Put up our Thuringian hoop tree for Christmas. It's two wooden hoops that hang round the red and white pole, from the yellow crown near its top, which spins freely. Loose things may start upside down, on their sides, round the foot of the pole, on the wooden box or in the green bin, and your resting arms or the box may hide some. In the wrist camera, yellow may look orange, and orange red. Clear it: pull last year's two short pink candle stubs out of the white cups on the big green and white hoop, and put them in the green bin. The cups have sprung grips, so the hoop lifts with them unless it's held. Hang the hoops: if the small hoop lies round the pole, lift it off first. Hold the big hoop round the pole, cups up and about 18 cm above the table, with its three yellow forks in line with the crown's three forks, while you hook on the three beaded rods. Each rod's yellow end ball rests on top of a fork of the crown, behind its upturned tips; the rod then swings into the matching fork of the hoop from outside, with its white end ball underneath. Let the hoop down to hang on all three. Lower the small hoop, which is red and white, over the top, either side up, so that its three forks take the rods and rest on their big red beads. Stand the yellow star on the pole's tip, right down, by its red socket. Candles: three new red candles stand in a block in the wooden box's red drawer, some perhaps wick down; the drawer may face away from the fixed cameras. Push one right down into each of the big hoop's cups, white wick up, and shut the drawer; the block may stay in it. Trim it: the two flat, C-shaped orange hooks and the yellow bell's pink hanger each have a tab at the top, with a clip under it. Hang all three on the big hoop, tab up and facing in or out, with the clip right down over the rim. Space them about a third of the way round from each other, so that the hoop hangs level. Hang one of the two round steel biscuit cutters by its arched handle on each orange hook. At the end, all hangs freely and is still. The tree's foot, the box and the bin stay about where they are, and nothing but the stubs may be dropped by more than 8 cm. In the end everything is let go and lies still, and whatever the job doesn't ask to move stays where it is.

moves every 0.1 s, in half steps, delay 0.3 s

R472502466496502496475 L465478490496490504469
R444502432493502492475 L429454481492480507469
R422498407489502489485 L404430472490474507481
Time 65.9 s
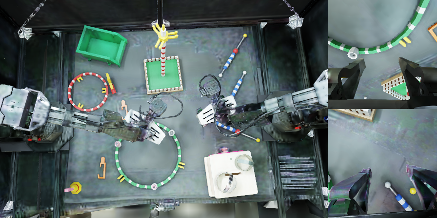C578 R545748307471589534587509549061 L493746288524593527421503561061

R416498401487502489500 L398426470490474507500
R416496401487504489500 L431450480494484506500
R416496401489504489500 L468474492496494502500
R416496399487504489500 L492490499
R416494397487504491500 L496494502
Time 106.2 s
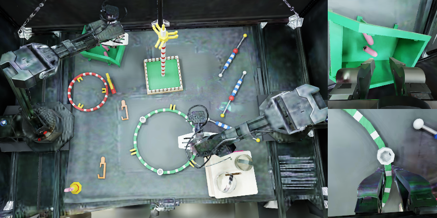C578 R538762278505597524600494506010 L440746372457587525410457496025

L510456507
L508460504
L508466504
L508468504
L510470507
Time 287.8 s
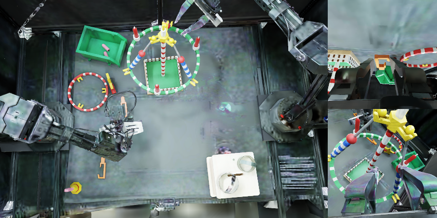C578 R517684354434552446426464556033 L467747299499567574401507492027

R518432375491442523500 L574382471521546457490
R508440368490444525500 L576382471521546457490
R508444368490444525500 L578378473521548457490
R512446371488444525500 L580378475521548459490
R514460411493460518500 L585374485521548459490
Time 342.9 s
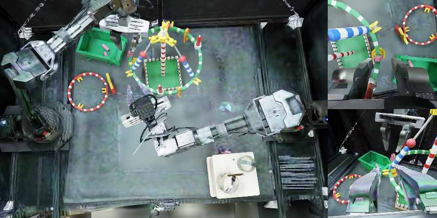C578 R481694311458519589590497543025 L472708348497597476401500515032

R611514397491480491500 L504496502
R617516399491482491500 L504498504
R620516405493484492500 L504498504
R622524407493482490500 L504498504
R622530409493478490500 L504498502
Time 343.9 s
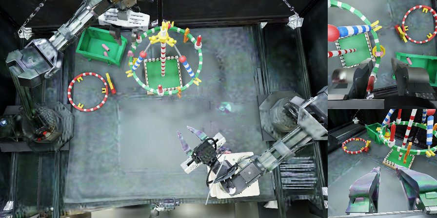C578 R523703276440533573575491566025 L473704349497597476401501514032

R633520426495478490500
R623520432497480490500
R614522435497480492500
R596530440497478492500
R586536441497478492500
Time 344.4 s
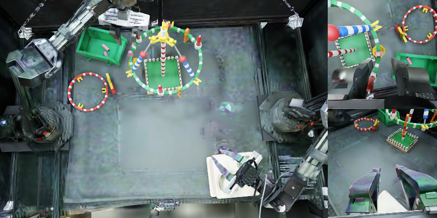C578 R550708257430542558561491579025 L473704349497597476401501514032

R570552440495478490500
R558566438495476490500
R535552460499484492500
R519530485502492496500
R508518502
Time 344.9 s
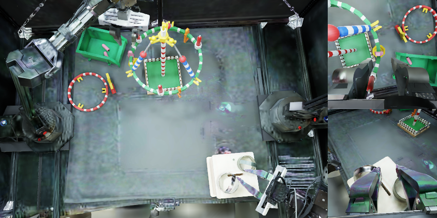C578 R569715241424550541544495590025 L473704349497597476401501514032

R506514506
R506512504
R506512506
R506510504
R504504502
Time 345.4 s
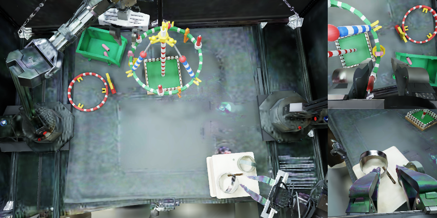C578 R571717239423552538541495591025 L473704349497597476401501514032

hold
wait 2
R483512509
R471522516
R461522522
R465516520
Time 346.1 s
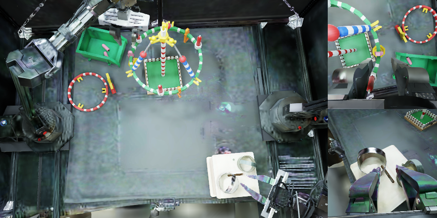C578 R571719239423551538540493591025 L473704349497597476401501514032

R471514516
R475512512
R477510513
R479508511
R481506509
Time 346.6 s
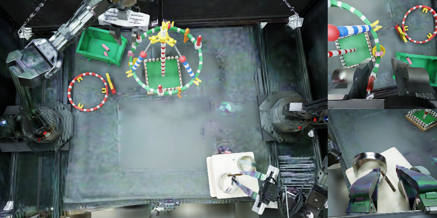C578 R565723242423551538540493591025 L473704349497597476401501514032

R484504507
R484504507
R483506509
R483506509
R488502507
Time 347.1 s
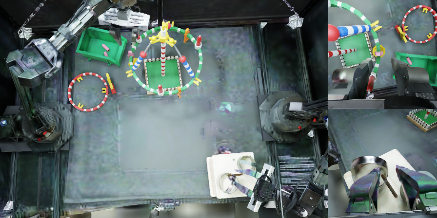C578 R563725243423551538540493591025 L473704349497597476401501514032

R492500505
R494500504
R494500504
R494498504
R496498504
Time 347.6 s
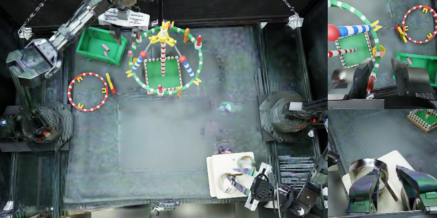C578 R562726244423551538540493591025 L473704349497597476401501514032

hold
hold
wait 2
R500500500500498500475
R500498500500498500475
R500498500500500500487
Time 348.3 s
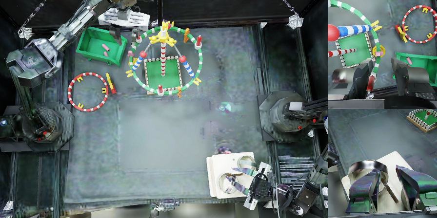C578 R561726245423551539541493591025 L473704349497597476401501514032

hold
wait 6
R500492498 L488508501496500502500
R500482498 L476516502494498502500
R498476496 L468522504492498501500
R498476496 L464518504492498501500
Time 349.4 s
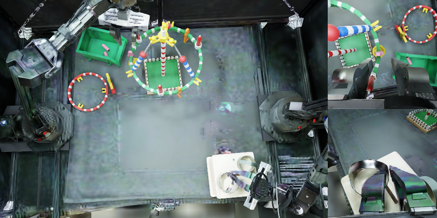C578 R561726245423551539541492591002 L473704349497597476401501514032

R498476496 L464510500492498499500
R498476496 L464510500492498499500
R496478502 L466510498492498499500
R492480505498504502498 L466512496492498499500
R487486509498506502498 L466512496494498500500
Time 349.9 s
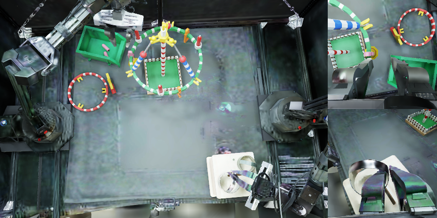C578 R561721245423551539541492591002 L466709351496595469401500512032

R485488511500508500498 L468512496494498500500
R483488513500508500498 L470510496
R483490513500508500498 L470510496494498500500
R483490513500508500498 L470512496494498498500
R485490513500508502498 L470512496494498498500
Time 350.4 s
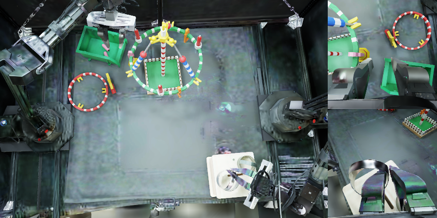C578 R559718247424551542544492590002 L460713351496593464401499510032

R474496528498514502498 L454522495490496499500
R463502544498522502498 L442534494488496499500
R452508567500530502498 L422548493484492499500
R445514581500536502498 L410556490482492499500
R442522595500540500498 L399562482478490501500
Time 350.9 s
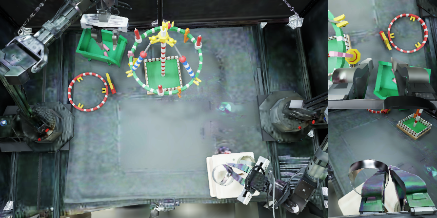C578 R555717253428550548551492586002 L453718351497591459400500508032

R439526604500542500498 L393564475478490501500
R441534612500544500498 L388566465478488501500
R443540615500544500498 L384568457478488499500
R443544617498544500498 L387572445478488499500
R445546617498544500498 L390574435480490501500
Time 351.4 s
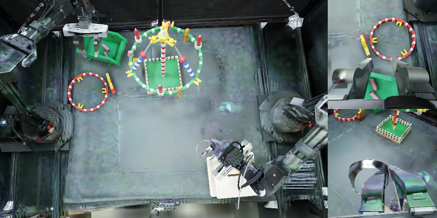C578 R544720273445550567574491567002 L433732349500584445400501501032

R448548621498544502498 L403574420480492501500
R450548621498542502498 L412576408482494501500
R465532576498526502498 L444550432486496501500
R482516535500512502498 L474522462492500501500
R490506499 L493508480494502502500
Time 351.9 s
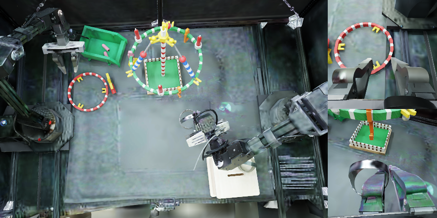C578 R533729300471551581592491538002 L410748338505575434400501493032

R492504496 L497504484494502500500
R494502496 L499504484494502500500
R494502496 L499504484494502500500
R496502496 L499502488
R498502496 L500502494
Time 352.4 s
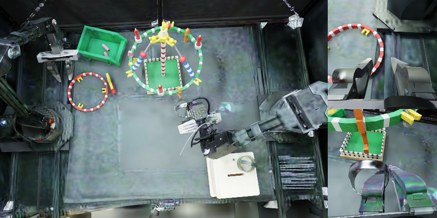C578 R530732307479551583595492529002 L405752333506573432400500491032

hold
hold
hold
hold
hold
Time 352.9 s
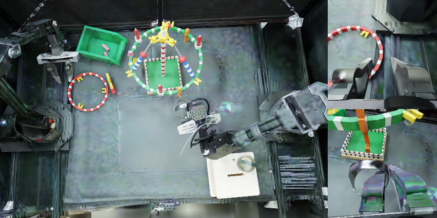C578 R529733307478551583595492530002 L404752332506572431400500491032

R491500519502494496498
R484500537504490494498
R485498549502492494498
R491498554
R493496552
R495494548
R500494534
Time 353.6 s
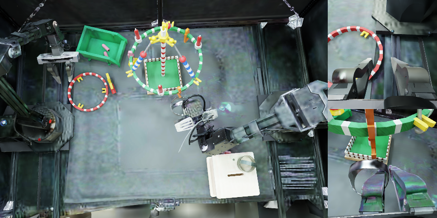C578 R526733312475551582593490535002 L404752331506572431400500492032

R502496524
R503496518
R503496520
R503496522
R505502518
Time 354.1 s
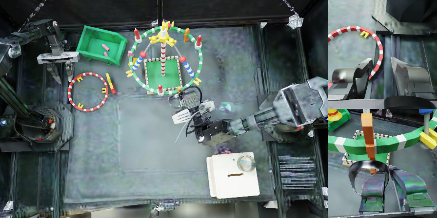C578 R524733317475551582593490535002 L404752331506572430400500492032

R507508512
R507510510
R509514511
R511516511
R511518509
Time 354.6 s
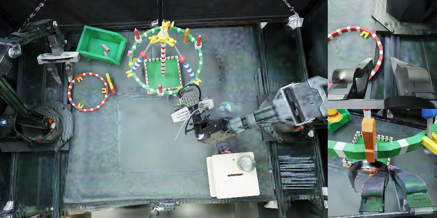C578 R523733318474551582593491535002 L404752331506572430400500492032

R509514509
R510514507
R512514505
R512512505
R512508507
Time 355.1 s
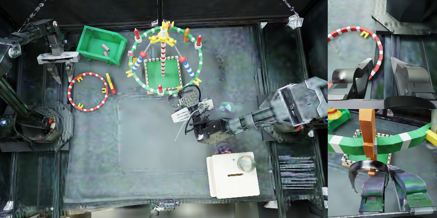C578 R523735318474551582593491535002 L404752331506572430400500492032

R510506507
R510506507
R510506507
R510506507
R506502506
R504502504
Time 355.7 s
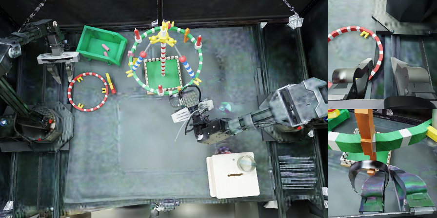C578 R524736318475551582593491535002 L404752331506572430400500492032

hold
R504502502
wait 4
R498494500
R498486502
R498480500
R498474500
R496470500
R494470500
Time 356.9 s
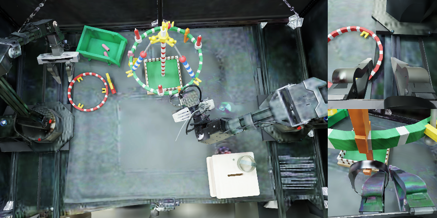C578 R525737319476551583593488535002 L404752331506572430400500492032

R494476498
R492480498
R492484498
R492484498
R492486498
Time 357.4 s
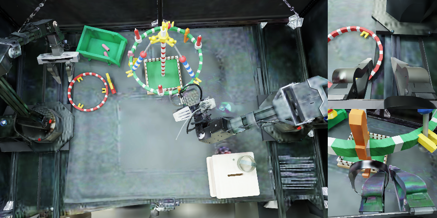C578 R525734319476551583593487534002 L404752331506572430400500492032

R492486498
R494488498
R498494500
hold
hold
hold
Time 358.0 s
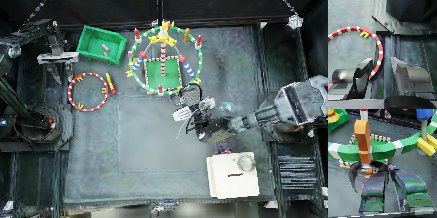C578 R524732319475551583593489534002 L404752331506572430400500492032

hold
R504498494500508500498
R507498486500516498498
R503500490500512498498
R500508496
R498510502
R496510504
